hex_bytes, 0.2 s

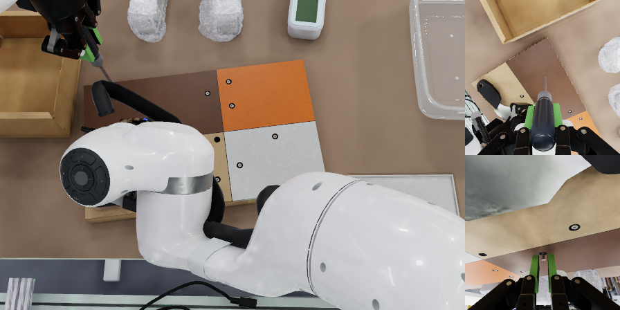R -140 794 340, 14 84 53, -96 -1 26, 15. L -239 617 404, 0 100 0, 30 0 95, 27. Camera 856, -3 94 34, 100 3 0

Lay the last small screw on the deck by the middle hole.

7B971474788588A8E0C467F67F98037FE7FE394FFF
